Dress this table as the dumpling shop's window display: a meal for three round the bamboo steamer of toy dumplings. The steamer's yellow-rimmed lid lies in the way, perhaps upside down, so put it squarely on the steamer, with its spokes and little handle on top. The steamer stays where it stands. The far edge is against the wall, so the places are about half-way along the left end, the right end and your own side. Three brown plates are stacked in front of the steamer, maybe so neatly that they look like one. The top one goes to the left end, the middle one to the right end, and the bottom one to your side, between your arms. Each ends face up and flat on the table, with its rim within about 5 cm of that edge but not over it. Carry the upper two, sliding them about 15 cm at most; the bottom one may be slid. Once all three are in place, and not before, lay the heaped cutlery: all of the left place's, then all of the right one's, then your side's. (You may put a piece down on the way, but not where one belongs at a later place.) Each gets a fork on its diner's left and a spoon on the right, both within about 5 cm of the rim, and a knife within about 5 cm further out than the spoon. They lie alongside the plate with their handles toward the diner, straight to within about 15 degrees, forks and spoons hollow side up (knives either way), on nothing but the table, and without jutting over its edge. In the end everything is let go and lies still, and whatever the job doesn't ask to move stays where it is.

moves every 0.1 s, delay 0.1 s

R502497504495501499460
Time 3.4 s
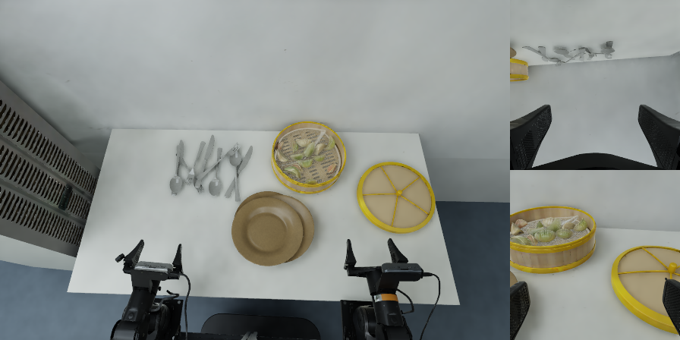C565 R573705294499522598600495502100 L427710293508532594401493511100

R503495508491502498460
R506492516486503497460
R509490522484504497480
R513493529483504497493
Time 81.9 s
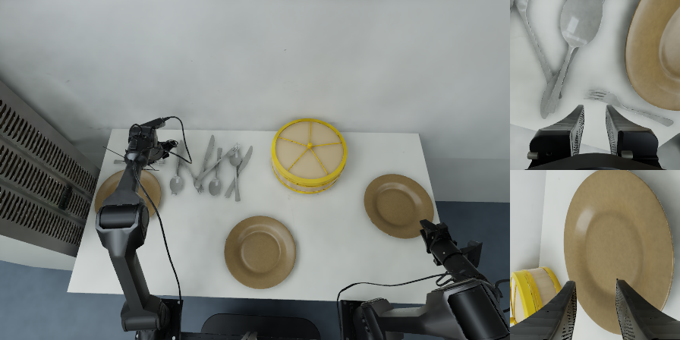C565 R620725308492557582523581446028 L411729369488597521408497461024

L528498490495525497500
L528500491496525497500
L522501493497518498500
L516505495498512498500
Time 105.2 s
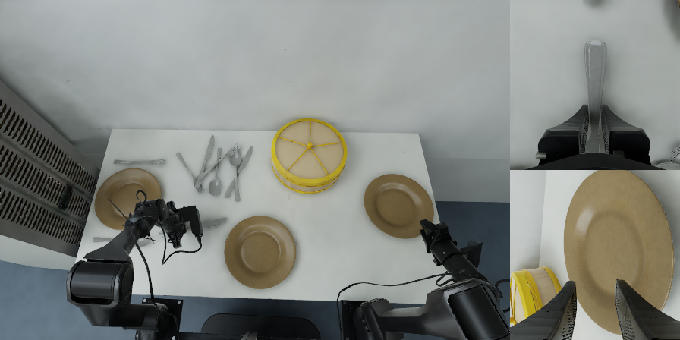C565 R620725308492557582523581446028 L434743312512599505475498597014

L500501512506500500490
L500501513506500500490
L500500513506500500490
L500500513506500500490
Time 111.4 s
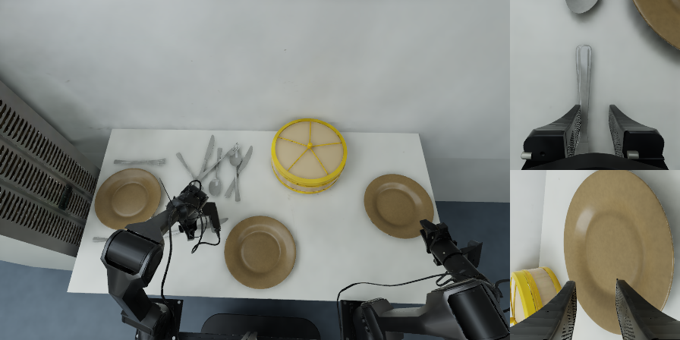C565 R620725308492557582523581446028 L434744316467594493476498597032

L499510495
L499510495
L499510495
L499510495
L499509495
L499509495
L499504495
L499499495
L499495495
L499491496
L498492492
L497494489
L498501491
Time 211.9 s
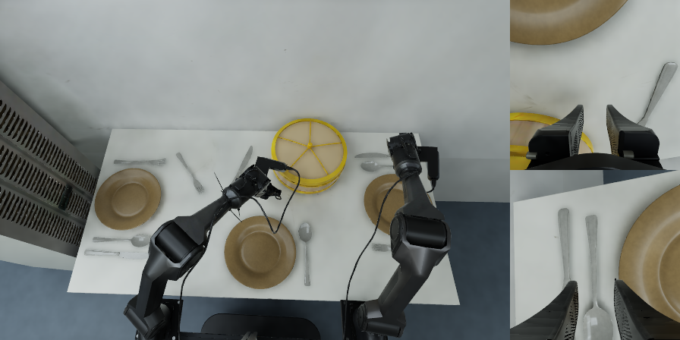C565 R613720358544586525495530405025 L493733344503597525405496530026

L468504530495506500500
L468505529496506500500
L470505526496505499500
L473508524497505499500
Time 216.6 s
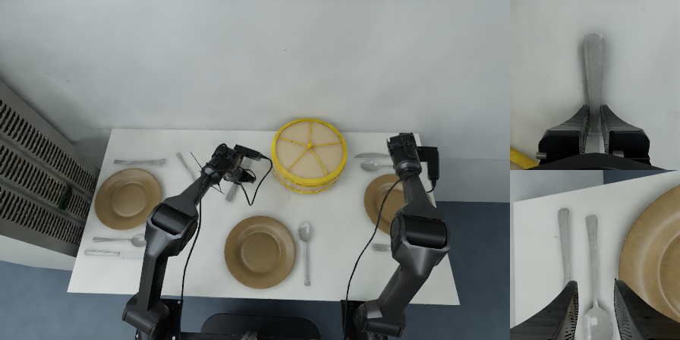C565 R613720358544586525495530405025 L478743354504599512407499537014

L528474471502494498490
L528477468502493498490
L522479477503495498490
L521480476503495497490
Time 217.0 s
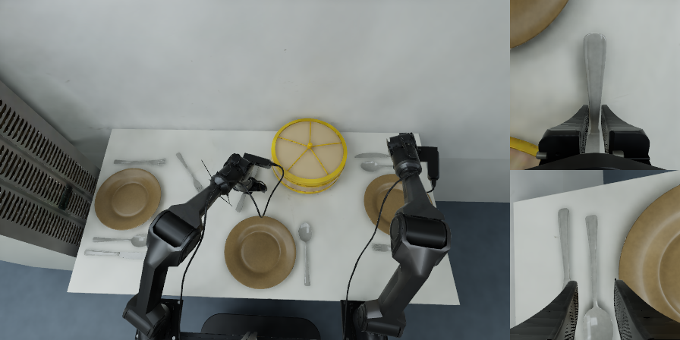C565 R613720358544586525495530405025 L486740343502599511405499531014

L522481473502495497490
L524481469502494496490
L522481477503495496490
L523481476503495495490
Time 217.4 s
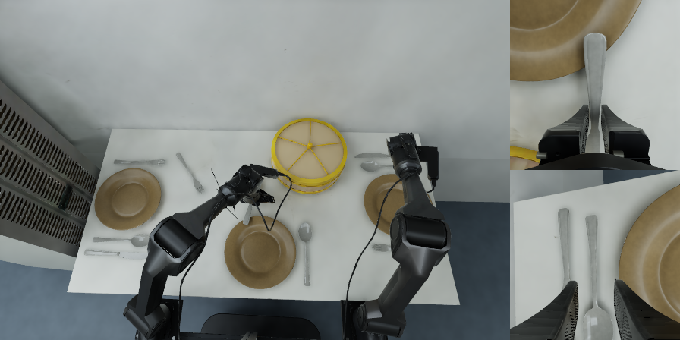C565 R613720358544586525495530405025 L491740332501600509403498525014

L525482475504495495490
L527483470503495495490
L524483478504496495490
L527482479504496494490
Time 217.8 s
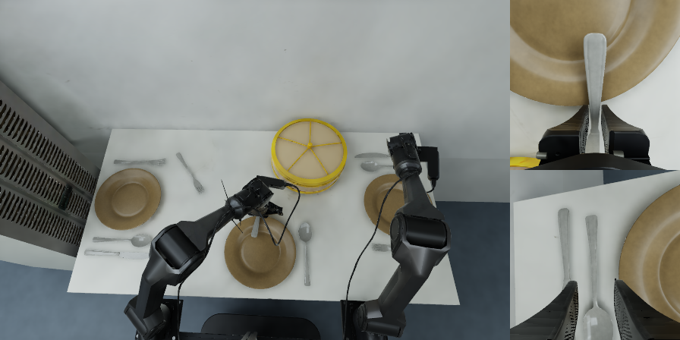C565 R613720358544586525495530405025 L497739322500600508402498520014

L530481478504496494490
L535481474503496493490
L529482480503497494490
L531481482503497493490
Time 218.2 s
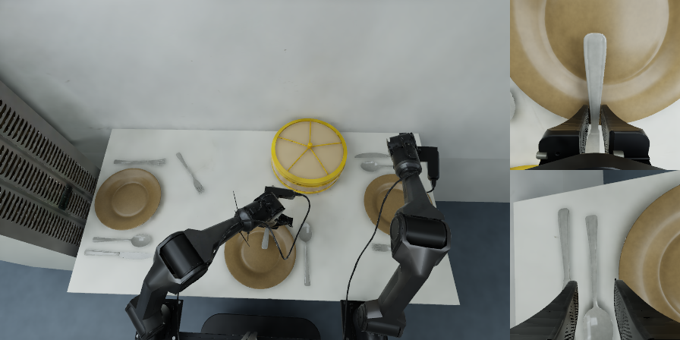C565 R613720358544586525495530405025 L505739313501600509401499516014

L536480482504497493490
L541479480504496492490
L534481485503497494490
L534482485503497494490
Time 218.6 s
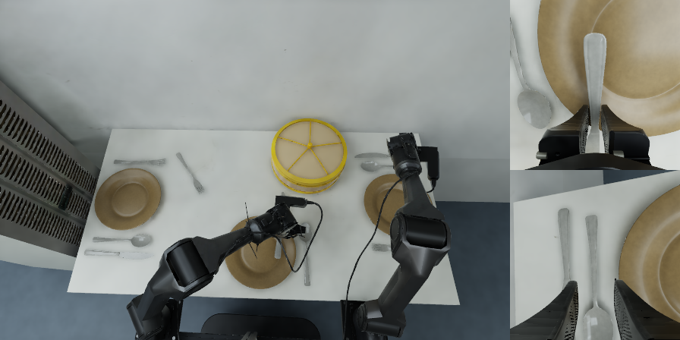C565 R613720358544586525495530405025 L515738306505599511401503513014

L536482483503497494490
L540481480503497493490
L533481483503498493490
L532482482503498493490
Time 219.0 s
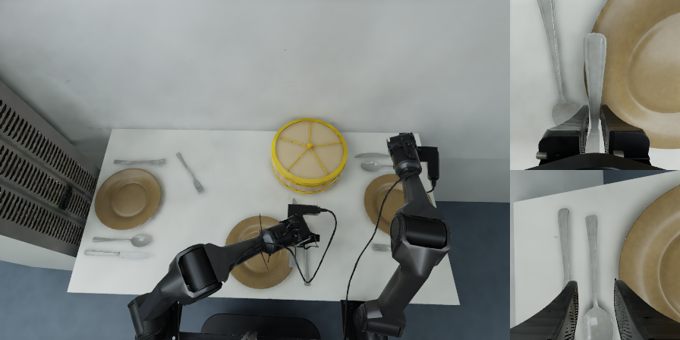C565 R613720358544586525495530405025 L525738300507599512401505510014

L534483480503497493490
L539482477503497493490
L532482481503498493490
L531485480503498493490
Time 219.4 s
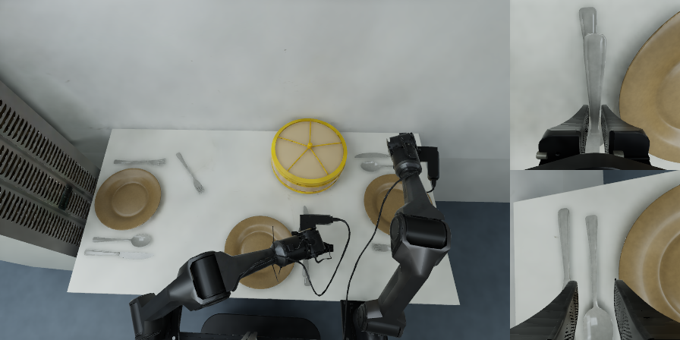C565 R613720358544586525495530405025 L534738293509599514401508508014

L530487480503497493490
L529487481502497493490
L522493486502498494490
L516496492502499494490
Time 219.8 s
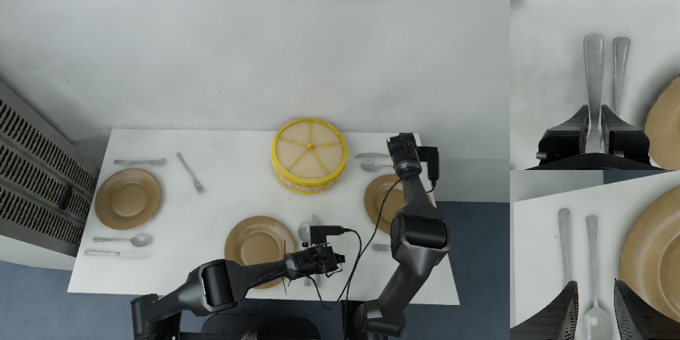C565 R613720358544586525495530405025 L541740286511598516401510505014

L513498497502499494490
L511494499501500494490
L510493500501500495490
L508493500501501495490
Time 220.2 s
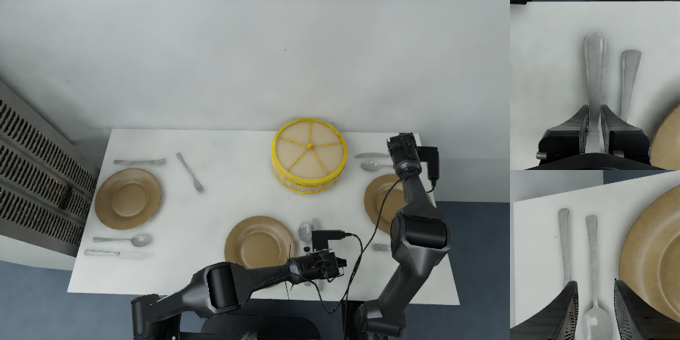C565 R613720358544586525495530405025 L542744285510598516401510504014

L508494500501501495490
L509494500501501495490
L508494500501500495490
L508494500501500495490
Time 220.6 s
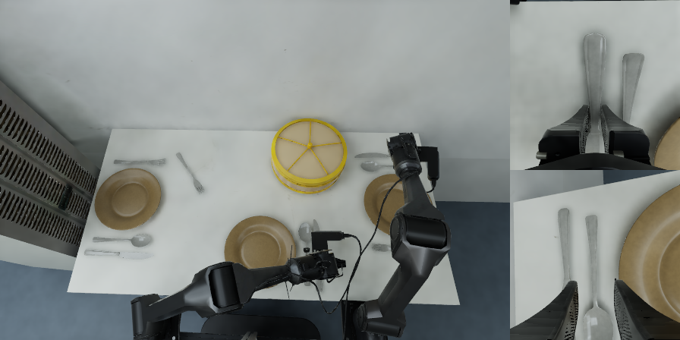C565 R613720358544586525495530405025 L542746285511598516401510504014

L507494500501500495490
L507493500501501496490
L506493500501501496490
L506493499501501496490
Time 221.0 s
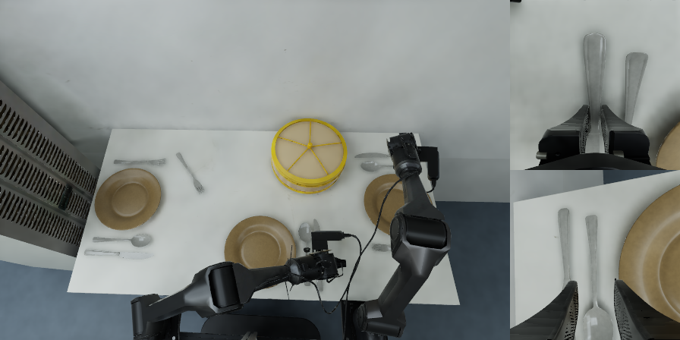C565 R613720358544586525495530405025 L542746286512598517401511504014

L506493499501501496490
L506493499501501496490
L505493499
L505493499
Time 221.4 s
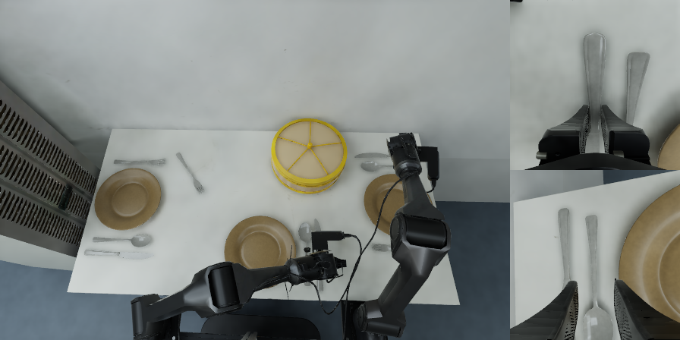C565 R613720358544586525495530405025 L543746286513598517401513504014

L504494499
L503494499
L502495499
L501495500
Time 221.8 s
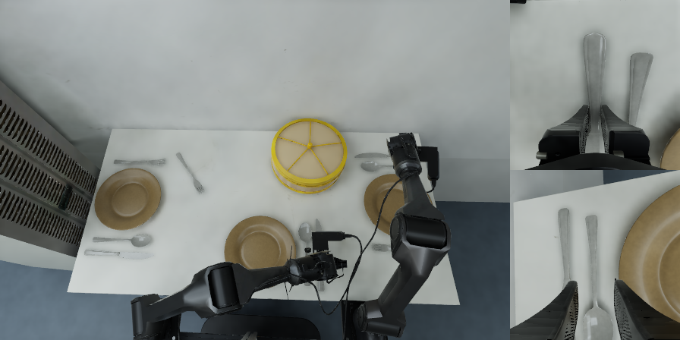C565 R613720358544586525495530405025 L543746285514597517401514505014

L501495500
L501495501
L501496501
L500497501
hold
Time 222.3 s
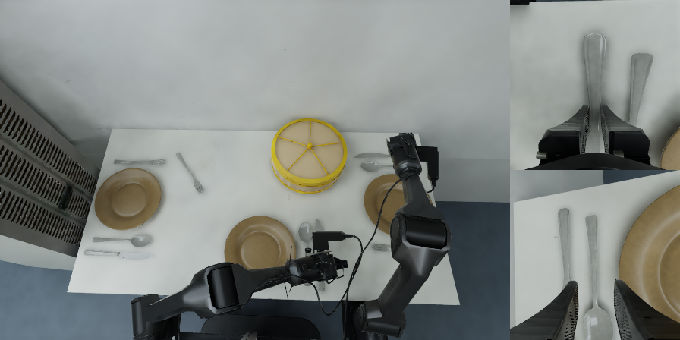C565 R613720358544586525495530405025 L544745285515597517401514505014

hold
hold
hold
hold
L500500500500500501514
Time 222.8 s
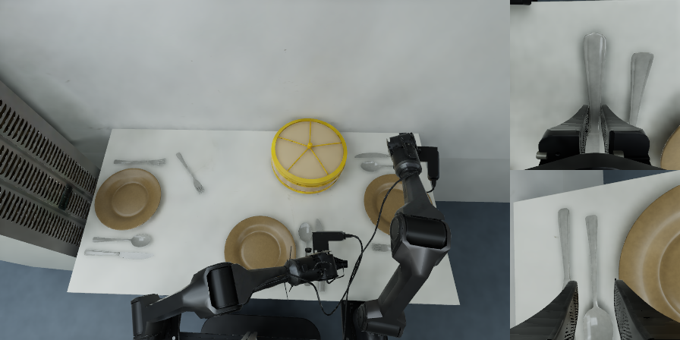C565 R613720358544586525495530405025 L544745285515597518401515505014

L500500500500500501513
L500500500500500500510
hold
L499502500
